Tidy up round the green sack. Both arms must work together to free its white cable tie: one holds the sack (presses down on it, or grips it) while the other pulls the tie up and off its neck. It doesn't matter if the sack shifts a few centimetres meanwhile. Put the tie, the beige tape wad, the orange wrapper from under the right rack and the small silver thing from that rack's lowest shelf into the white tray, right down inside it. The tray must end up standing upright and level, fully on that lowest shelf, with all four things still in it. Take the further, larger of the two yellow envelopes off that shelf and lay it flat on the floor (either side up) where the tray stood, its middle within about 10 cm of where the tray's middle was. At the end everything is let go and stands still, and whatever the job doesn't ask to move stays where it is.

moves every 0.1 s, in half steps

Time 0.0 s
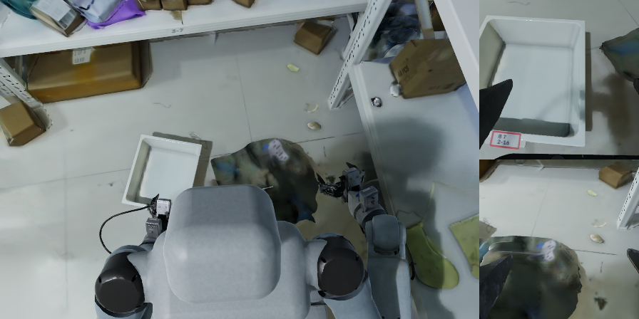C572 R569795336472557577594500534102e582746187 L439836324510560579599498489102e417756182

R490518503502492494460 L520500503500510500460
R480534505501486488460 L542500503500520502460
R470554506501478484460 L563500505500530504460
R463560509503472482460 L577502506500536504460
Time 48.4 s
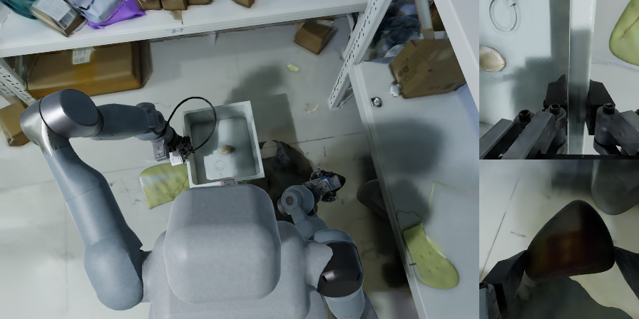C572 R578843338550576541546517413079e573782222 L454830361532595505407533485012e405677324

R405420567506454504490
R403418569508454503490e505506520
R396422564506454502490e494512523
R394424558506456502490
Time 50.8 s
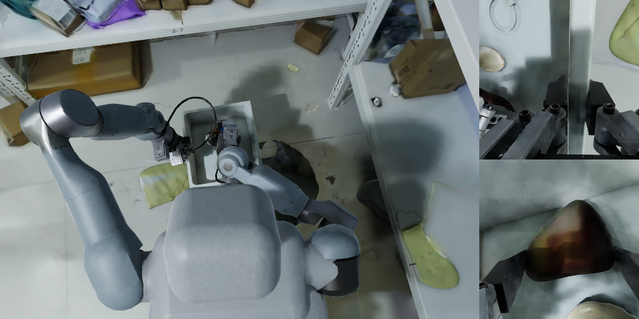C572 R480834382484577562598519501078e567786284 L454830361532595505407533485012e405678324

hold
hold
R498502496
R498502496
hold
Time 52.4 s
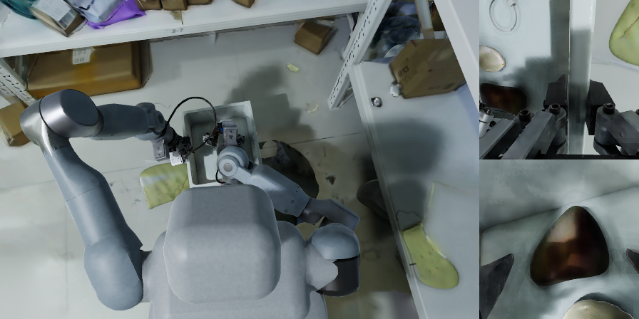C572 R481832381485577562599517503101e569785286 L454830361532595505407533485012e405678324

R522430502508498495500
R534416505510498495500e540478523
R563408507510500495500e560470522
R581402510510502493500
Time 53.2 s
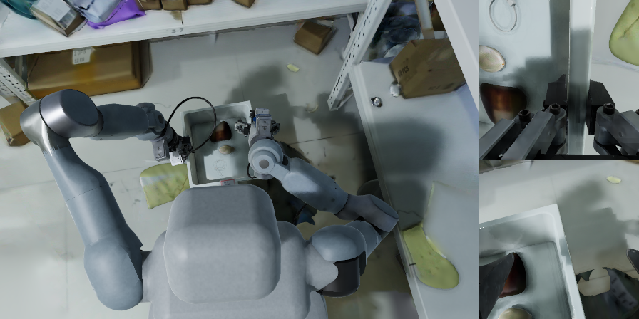C572 R514803383496572570600508497101e593773285 L454830361532595505407533485012e405678324

R631456512506514496500
R627462509504512496500
R633470506502514496500
R635472506502516496500
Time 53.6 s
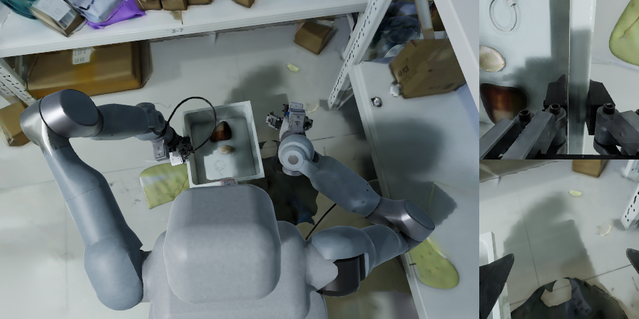C572 R541797384505570571599505488101e610760278 L454830361532595505407533485012e405678324

R635474506502516496500e571422463
R633476506500516496500e567416463
R635478504500518494500
R637480504500520494500
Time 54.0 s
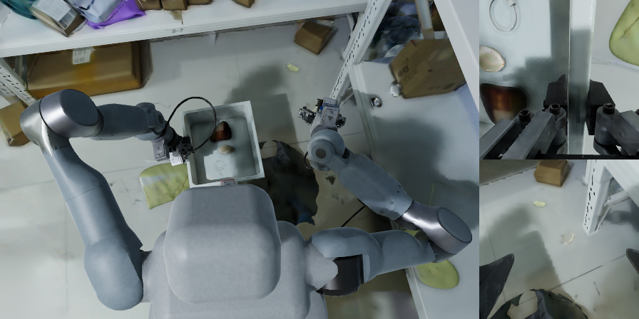C572 R568793385515570569597502476101e622744270 L454830361532595505407533485012e405678324

R635482502498520496500
R633482502498520496500
R621484503498522496500
R608488500498522498500e515458481
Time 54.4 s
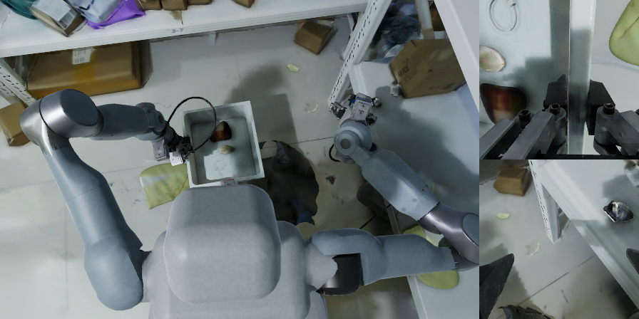C572 R593790385527571565593500462101e629731265 L454830361532595505407533485012e405678324

R588490499498518500500
R576492500498516500500
R556494502500516502500
R544496501500514502500
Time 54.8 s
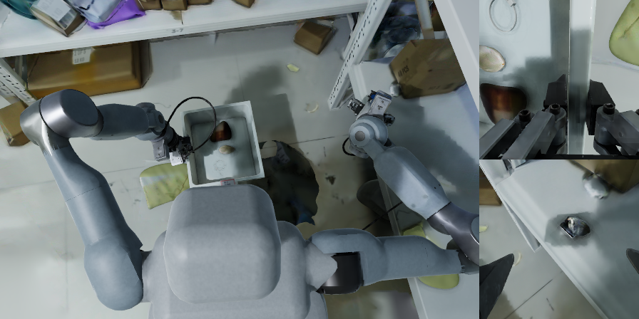C572 R607789385533572561587500452101e630726263 L454830361532595505407533485012e405678324

R524498500500508502500
R510496501
hold
hold
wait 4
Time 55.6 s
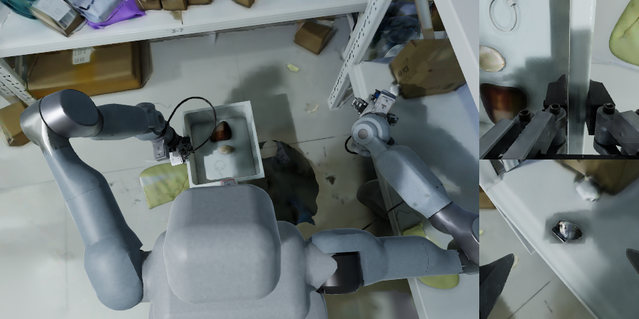C572 R609789385534572560586501449101e630726263 L454830361532595505407533485012e405678324

R505516508500500500470
R511532513500500500470
R516546521500500500478
R518548527500500500495
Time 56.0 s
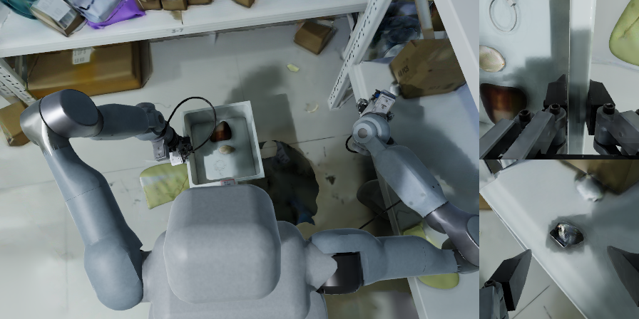C572 R611794389534572560586501450072e629730264 L454830361532595505407533485012e405678324

R516544525
R516534523
R513526519
R509522517
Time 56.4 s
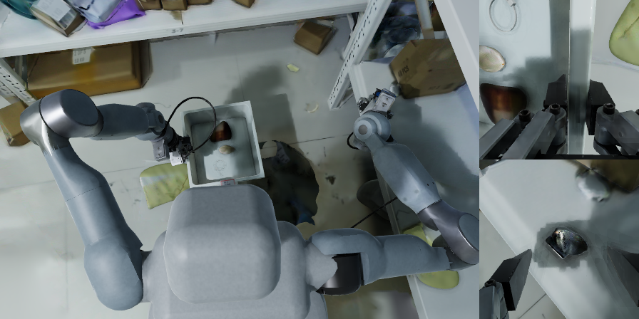C572 R614801393534572560586501449072e627736265 L454830361532595505407533485012e405678324

R507518514
R505514510
R502508506
R498504502
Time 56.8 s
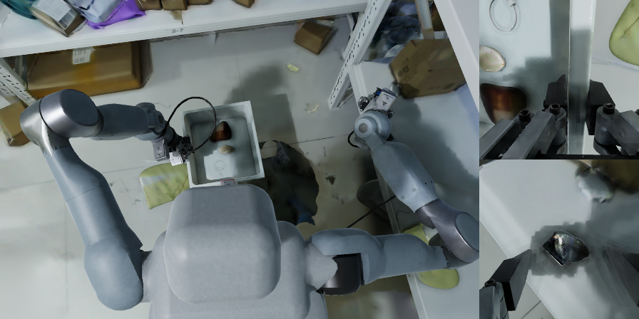C572 R616803395534572560586501449072e626738266 L454830361532595505407533485012e405678324

hold
hold
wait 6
R500502500500500500460
R500500500500500500460
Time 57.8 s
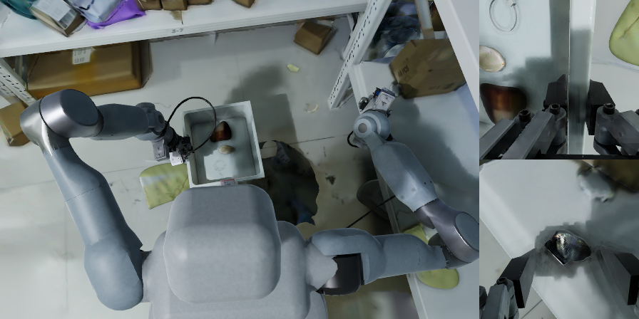C572 R615803395534572560586501449052e626738267 L454830361532595505407533485012e405678324

R500500500500500500460
R500500500500500500460
R500500500500500500469
R500500500500500500485
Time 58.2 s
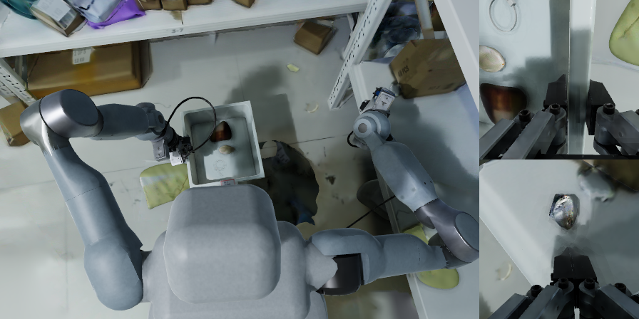C572 R615803395534572560586501449000e626738267 L454830361532595505407533485012e405678324

hold
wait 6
R500500500500500500540
R500500500500500500540
R500500500500500500540
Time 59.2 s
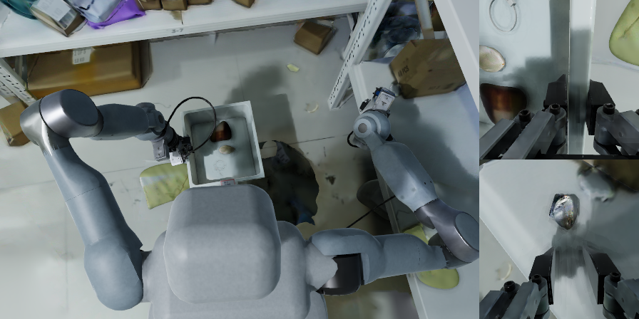C572 R615803395534572560586501449034e626738267 L454830361532595505407533485012e405678324

R500500500500500500536
R500500500500500500524
R500500500500500500513
hold
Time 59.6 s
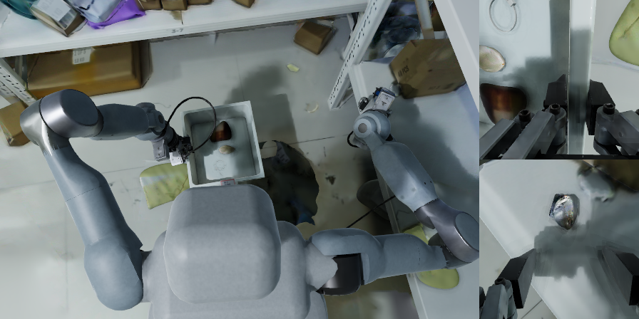C572 R615803395534572560586501449063e626738267 L454830361532595505407533485012e405678324

hold
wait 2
R507496512500506500500
R516492525500510500500
R519492535500514500500
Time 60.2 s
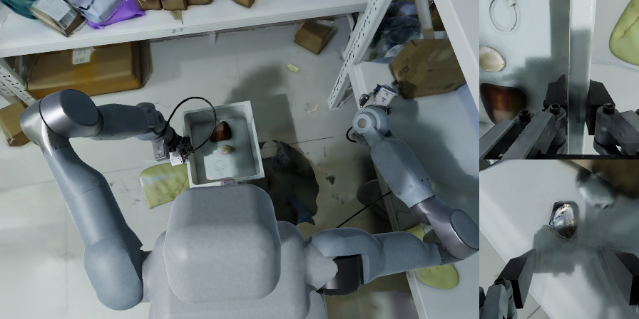C572 R617802398537572558584501445063e624742270 L454830361532595505407533485012e405678324

R523494536500516500500
R516500533500512500500
R516502527500510500500
R511506519500508500500
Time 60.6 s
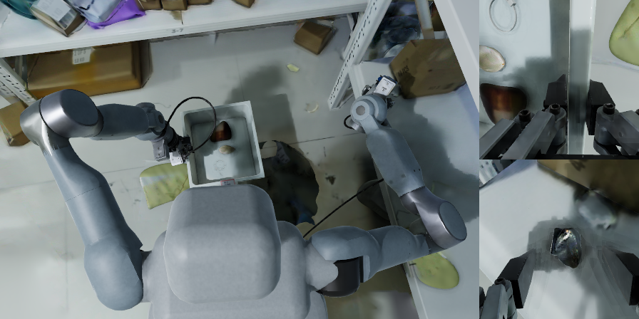C572 R620802404542572555579501439063e619748276 L454830361532595505407533485012e405678324

R511508515500508500500
R507506508
Re502492504
Re506490502
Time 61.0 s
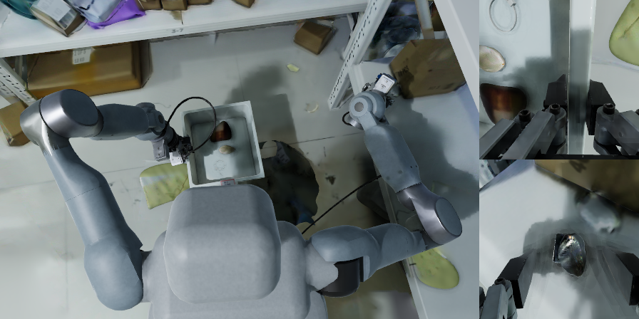C572 R621803405543572554577501437063e618749279 L454830361532595505407533485012e405678324

hold
hold
hold
R502500498500500500460
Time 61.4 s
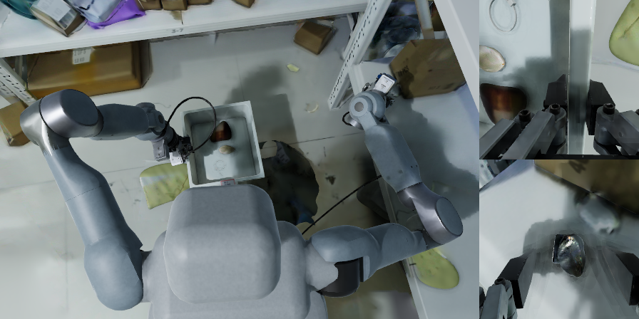C572 R621803405543572554577501437058e618748279 L454830361532595505407533485012e405678324

R502500498500500500460
R500500500500500500460
R498500500500500500466
R500500500500500500472
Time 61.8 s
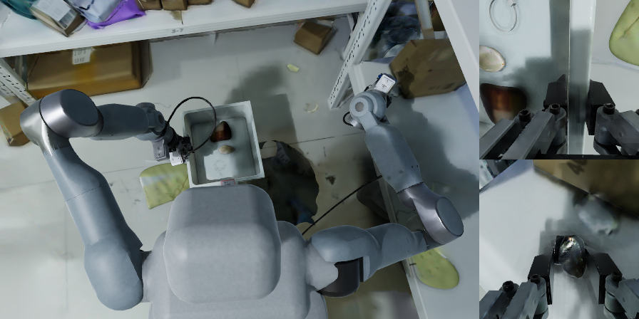C572 R621803405544572554577501436029e619748279 L454830361532595505407533485012e405678324

R500500500500500500472
R500500500500500500472
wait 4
R484490503500494498490
R470482506500490494490
R451468510501482490490
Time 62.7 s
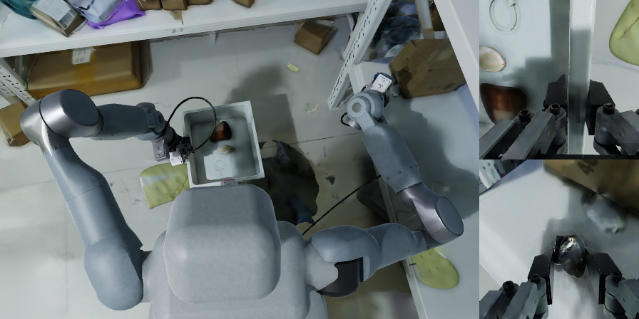C572 R617801406543571555580498440029e618748279 L454830361532595505407533485012e405678324

R435462513503478488490
R411460515503472486490
R393460514505468484490
R373468513507462483490e495496516
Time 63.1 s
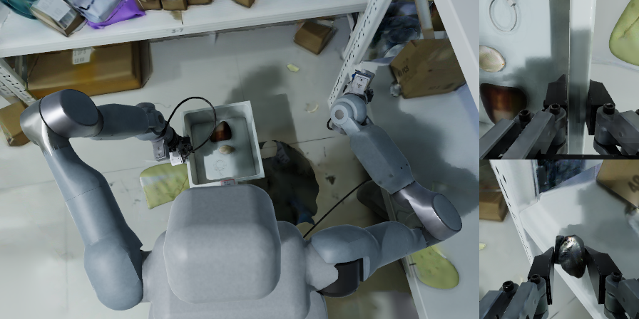C572 R599793408538565566590490458029e618748281 L454830361532595505407533485012e405678324

R364478510507460481490e495498518
R364490504507460481490
R360500500507460483490
R361512494505460484490
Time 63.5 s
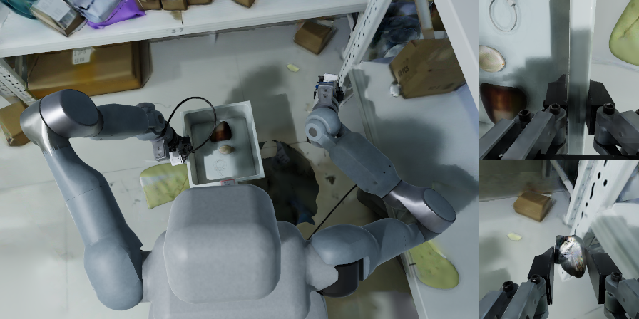C572 R572792409526557578596479483029e616750285 L454830361532595505407533485012e405678324

R361518490507458483490
R365526486507458485490
R366532480505458486490e488502523
R370534478503456484490e488498527
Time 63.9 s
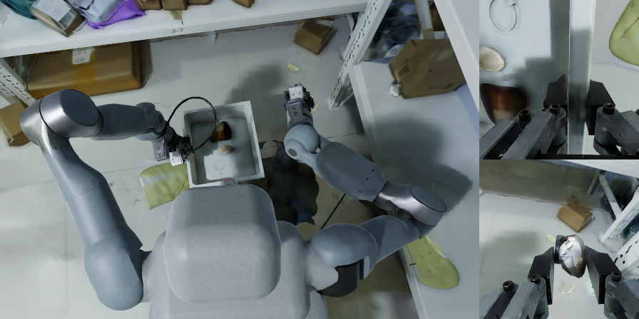C572 R545797407507551585594468512029e613752288 L454830361532595505407533485012e405678324

R370532476505456482490
R374534471505454482490
R373538467503452482490
R381538465502450478490
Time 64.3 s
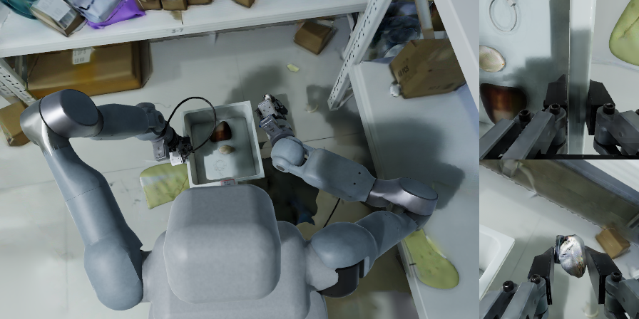C572 R518804400484549586580455541029e610752293 L454830361532595505407533485012e405678324

R379536461502446476490
R387536460502446476490
R395534462504446476490
R405532461504446474490
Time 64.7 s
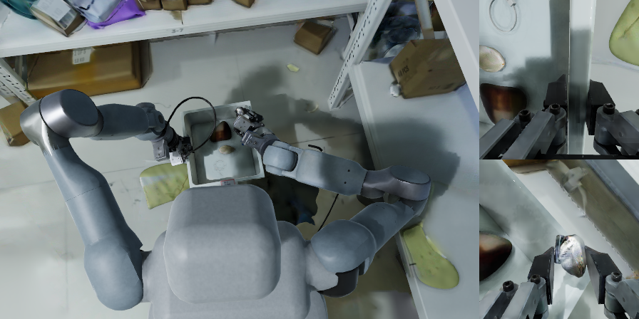C572 R495811391460553575548443566029e607748302 L454830361532595505407533485012e405678324

R413530460502446474490
R421528462504446474490
R429528463504446474490
R441530464504446472490
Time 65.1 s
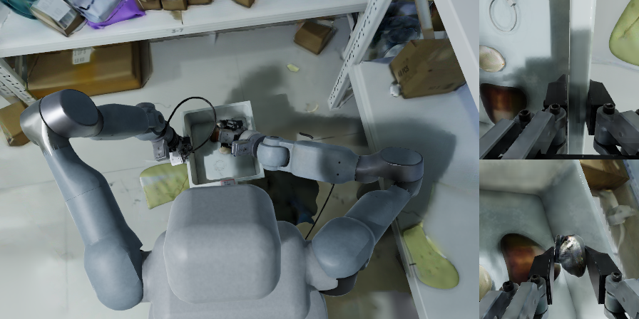C572 R478818382444561556507436577029e602741313 L454830361532595505407533485012e405678324

R449528468506448471490
R460528469504448472490
R465530466504448472490
R478528476506450469490
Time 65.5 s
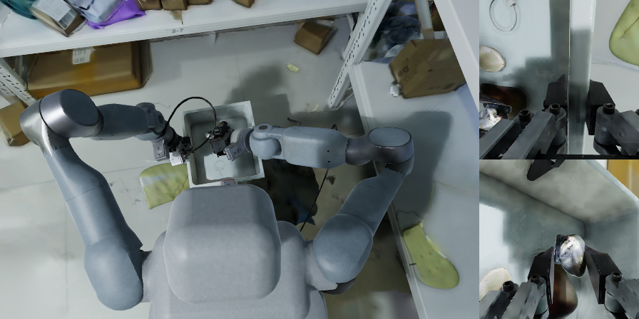C572 R470825373440572534465438570029e594732323 L454830361532595505407533485012e405678324

R484530473504450470490
R493526481504454472490
R499524484506460473490e460480529
R503520488504468478490e467490520
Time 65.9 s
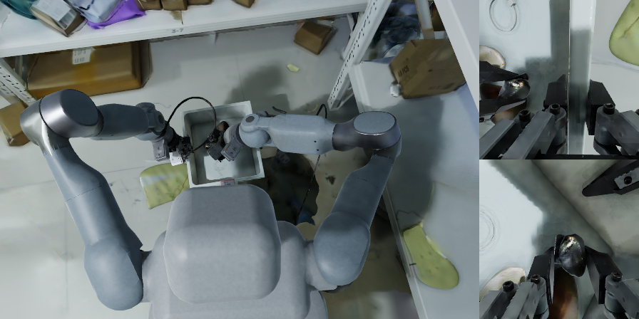C572 R468830367447583517433447552029e585726331 L454830361532595505407533485012e405678324

R501516488503474484490
R504510498503480488490
R506510498501486490490
R506508498501488490490
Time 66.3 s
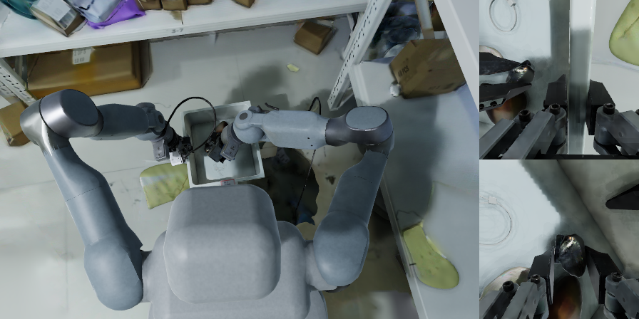C572 R469833365453587510422453542029e581724334 L454830361532595505407533485012e405678324

R504506498503488492490
R500502502502494496490
hold
hold
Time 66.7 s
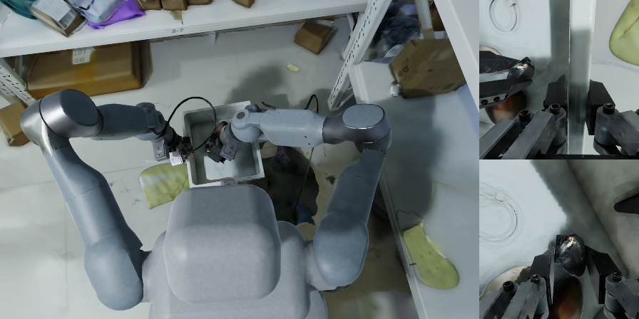C572 R469834365455589509419455538029e579723335 L454830361532595505407533485012e405678324

hold
hold
R500500500502500500520
R500500500502500500520
R500500500500500500517
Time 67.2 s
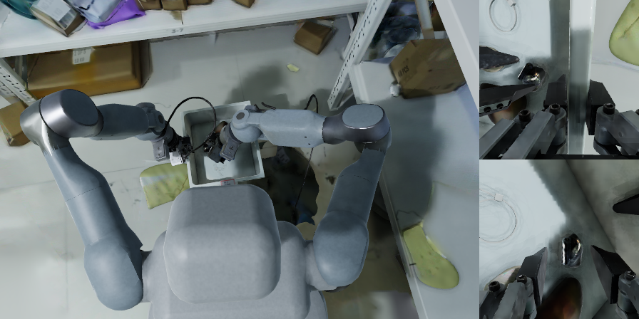C572 R469833365455589509419455538045e579723335 L454830361532595505407533485012e405678324

R502500502500500500505
hold
hold
hold
R514488501502492498500
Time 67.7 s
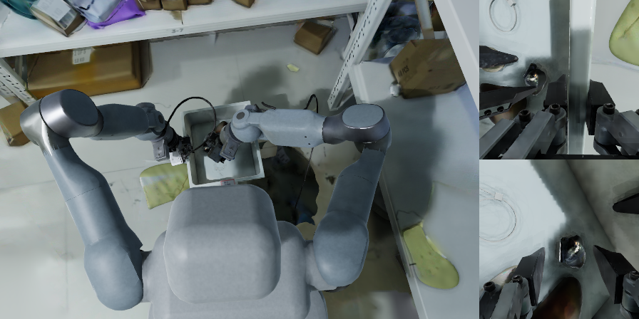C572 R469833365455589509419455537047e580722334 L454830361532595505407533485012e405678324

R528474502504484496500
R547458509506480494500
R557450508505478492500
R571440511505476490500
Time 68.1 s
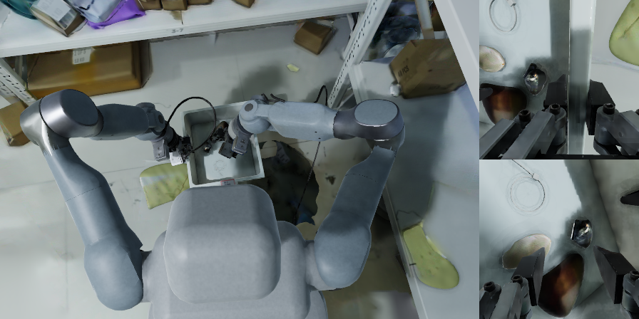C572 R479825365458591505412458523047e586715333 L454830361532595505407533485012e405678324

R581434510505474490500
R589438513507476489500e560464465
R593444513505476490500e559474461
R581456512504478494500
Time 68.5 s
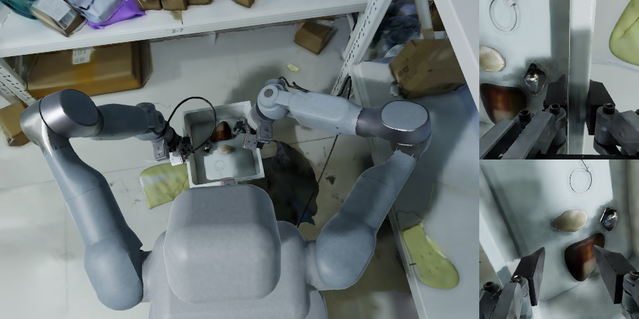C572 R498814367465594500406465505047e596707327 L454830361532595505407533485012e405678324

R573464517504478496500
R563480511502480496500
R559492514502482494500
R547498511502484496500
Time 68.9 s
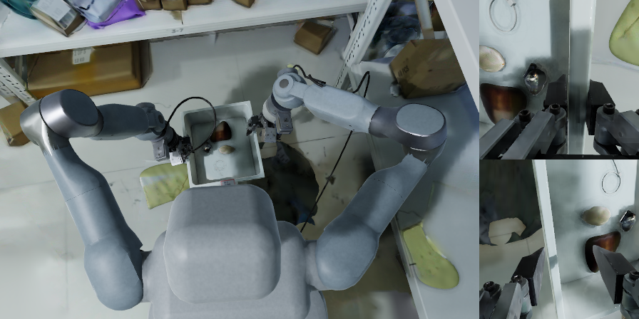C572 R510810369468595497406468490047e601703323 L454830361532595505407533485012e405678324

R537502509502486498500
R520502504500494498500
R506502502
hold
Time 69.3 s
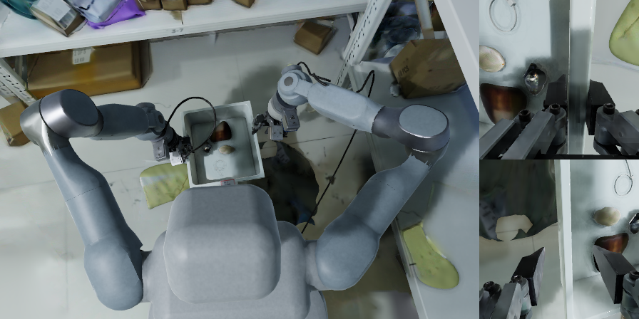C572 R514810370469595496406469485047e602703323 L454830361532595505407533485012e405678324

hold
hold
R494518500
R490534499
R485552493
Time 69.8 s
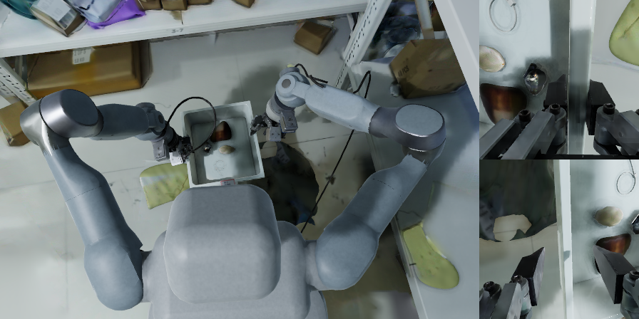C572 R513814370469595496406469486047e600705324 L454830361532595505407533485012e405678324

R481562493
R481560493
R485552493e475512518
R490542497e477504516
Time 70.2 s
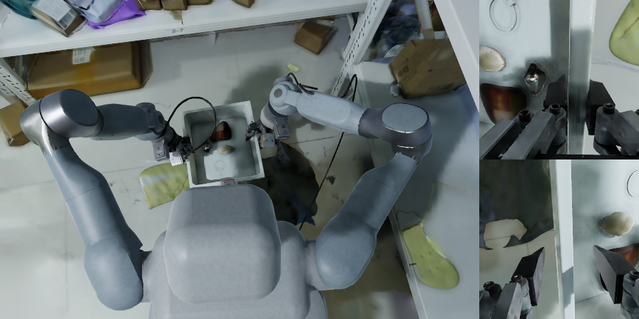C572 R509825369469595496406469486047e596710327 L454830361532595505407533485012e405678324

R496536498
R496528500
R494524496
R496514496
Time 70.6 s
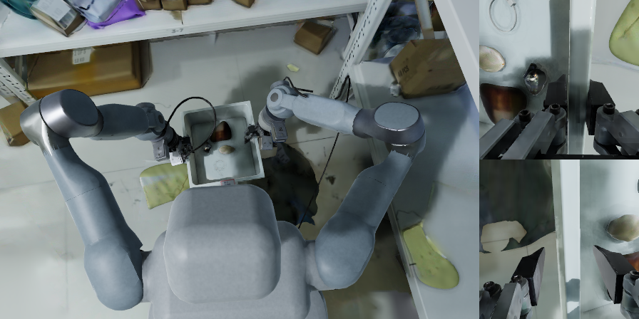C572 R508830369469595496406469486047e594711329 L454830361532595505407533485012e405678324

R500506498e492492505
Re494490504
hold
hold
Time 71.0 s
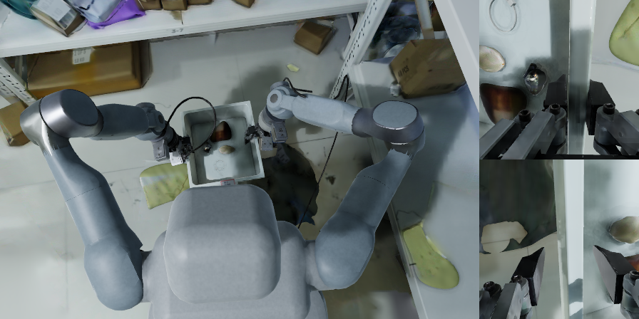C572 R508830369470595496406469486047e593710329 L454830361532595505407533485012e405678324

hold
hold
R498498500500500500460
R498500500500500500460
R500500500500498500464
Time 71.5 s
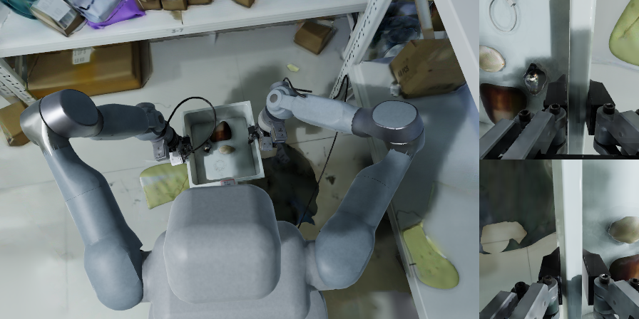C572 R508830369470595496406470486015e593710329 L454830361532595505407533485012e405678324

R500500500500500500484
R496498498500500502487
R498498498500500502487
R498498500500500502487
hold
